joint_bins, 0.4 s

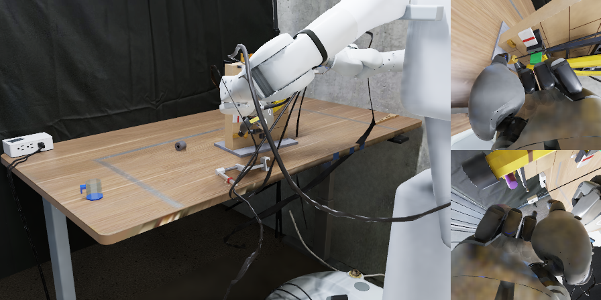R joints -26 -53 -73 -137 -95 -15 5, 409 136 278, 87 27 -42, -16 -64 -75, 32, tips -82 -142 223, -79 -183 225, -38 -138 130, -17 -140 127, 0 -149 119. L joints 61 69 23 -117 127 -14 40, 447 150 87, 88 -13 -45, -11 -99 6, 13, tips -52 159 216, -53 182 218, -22 149 125, -2 151 121, 15 158 110. Camera -520 1135 496, 69 -64 -32, -68 -73 0

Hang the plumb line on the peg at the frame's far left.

128 128 128 128 128 128 128 84 128 128 128 128 128 128 128 128 128 128 128 128 128 128 128 123 127 131 125 135 122 130 0 128 128 128 128 128 128 128 128 128 128 128 128 128 128 128
